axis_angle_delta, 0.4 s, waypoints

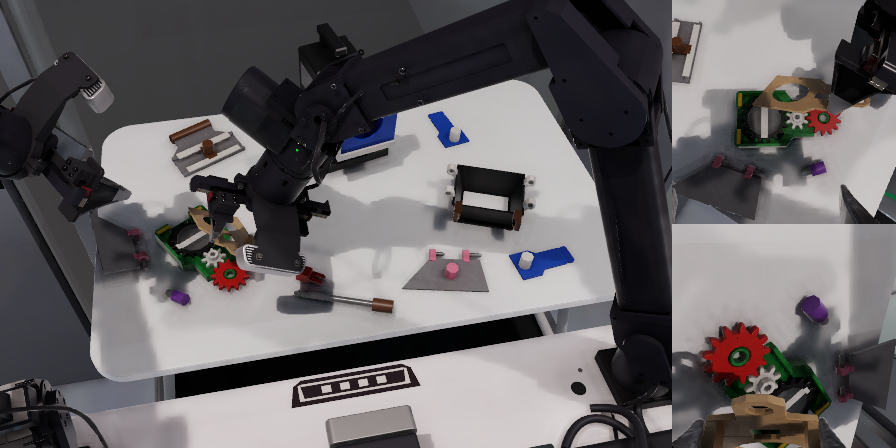R 254 99 84, 8 50 -86, -3 87 50, 50. L 269 234 201, 33 -55 -77, -86 -51 -1, 80. Camera -271 78 698, 64 -12 -76, -19 -98 0

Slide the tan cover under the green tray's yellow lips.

right position: 0.7 1.3 -1.4; rotation: -0.51 -0.72 0.48 19.1; gripper: 3.8
left position: 0.0 0.0 0.0; rotation: -0.71 -0.01 -0.71 0.1; gripper: 8.0
